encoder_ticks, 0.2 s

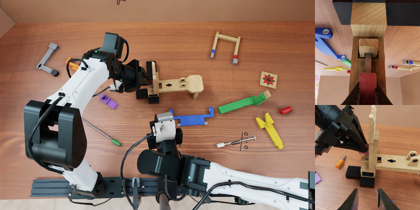R joints 76 77 40 -5 59 38, 217 21 187, 92 16 -35, 17 -98 0, 21. L joints -12 109 79 -45 42 -110, 369 60 127, 5 -69 -72, 100 7 1, 13. Camera 62 30 787, 31 0 -95, -1 -100 0
2915,2929,2505,1992,2716,2479,21,1907,3287,2946,1532,2521,792,13

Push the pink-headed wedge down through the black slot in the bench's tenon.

2915,2929,2505,1992,2716,2479,21,1905,3291,2938,1544,2516,792,0
